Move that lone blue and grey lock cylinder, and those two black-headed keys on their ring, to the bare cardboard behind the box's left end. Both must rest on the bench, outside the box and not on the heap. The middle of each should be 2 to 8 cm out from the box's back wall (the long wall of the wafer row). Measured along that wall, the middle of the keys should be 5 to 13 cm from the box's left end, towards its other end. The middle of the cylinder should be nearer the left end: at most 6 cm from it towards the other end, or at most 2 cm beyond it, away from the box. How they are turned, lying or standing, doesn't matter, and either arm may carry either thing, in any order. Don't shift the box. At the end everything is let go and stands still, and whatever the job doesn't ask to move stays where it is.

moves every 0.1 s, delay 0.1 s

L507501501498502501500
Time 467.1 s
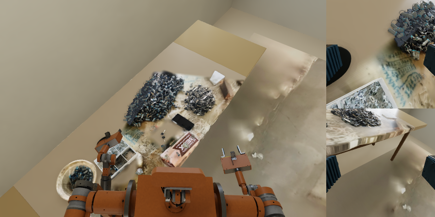C557 R607803369502536593595470510088e624783224 L411802394502562578587461529088e420800273

L512503501496504502500
L528505505492508504491
L542508507488512506491
L551507510487514507488
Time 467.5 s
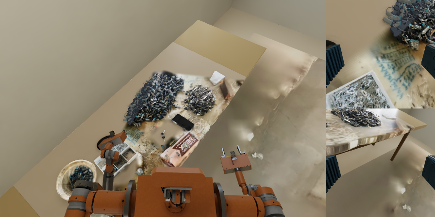C557 R607802369502536593595470510088e624783224 L421805395506570571592468524082e421800280

L555508510486515507491
L556508511486516507488
L556507511486516507491
L556506511486516507488
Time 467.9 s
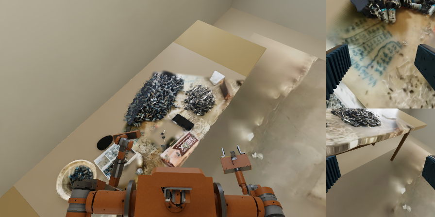C557 R607802369502536593595470510088e624783224 L445810399511585552598483507067e427796301

L556505511485516508490
L557504511484517508487
L557503512485517508490
L555502511486516508488
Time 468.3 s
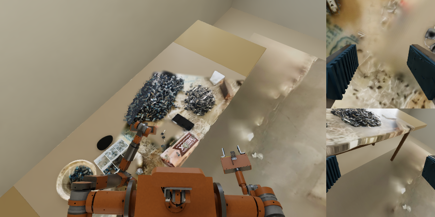C557 R607802369502536593595470510088e624783224 L470813402510596527598494484051e439786321

L554502510486515507492
L544506509488513506491
L534509507489511506493
L522508504492507504495
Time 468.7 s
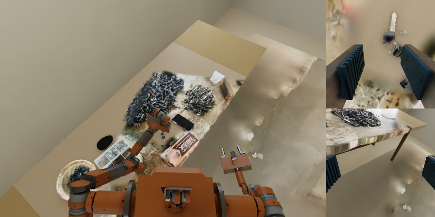C557 R607802369502536593595470510088e624783224 L492817405503600505593499463038e451770337

L511505502496504502500e502483515
L505502501e497493509
hold
hold
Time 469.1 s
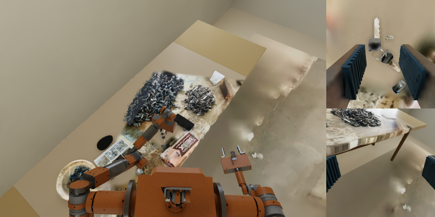C557 R607802369502536593595470510088e624783224 L497819406501600500591499458034e454763343

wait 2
L497505501500501501500
L496510502
L494517504499502500500
L493523505499503500500
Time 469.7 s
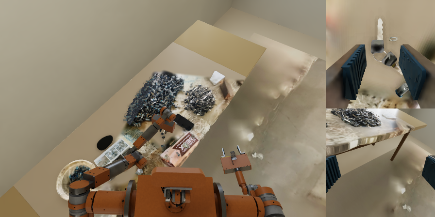C557 R607802369502536593595470510088e624783224 L496822407500600500590500457034e453763343

L495520503
L498517500e493502502
L499512499e493501503
L498507500
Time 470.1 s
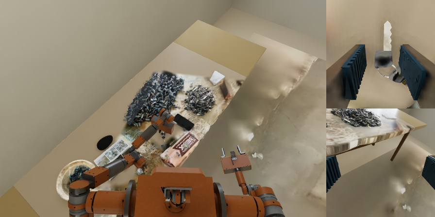C557 R607802369502536593595470510088e624783224 L495830408500600499589500455034e451763344

L500503500
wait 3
L500500500
L500499499
L499500499500500500465
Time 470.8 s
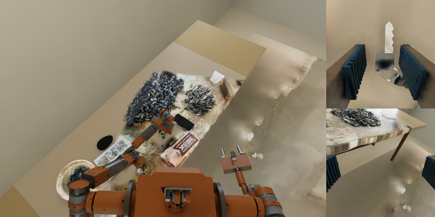C557 R607802369502536593595470510088e624783224 L495830409500600500589500454034e450763345

L499501500500500500465
L500500500500500500476
L500500500500500500481
L499501499500500500481
